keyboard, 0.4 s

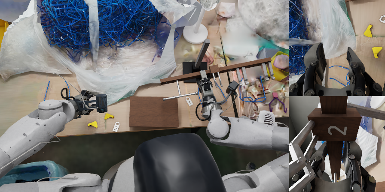R 249 917 430, -13 1 99, 18 98 2, 31. L -204 953 328, 43 75 51, 5 54 -84, 43. Camera 1144, 0 94 34, 100 0 0

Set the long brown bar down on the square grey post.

R> d8 r27 w34 k1 e4 j3 x31 L> f12 s11 i5 e7 l1 z2
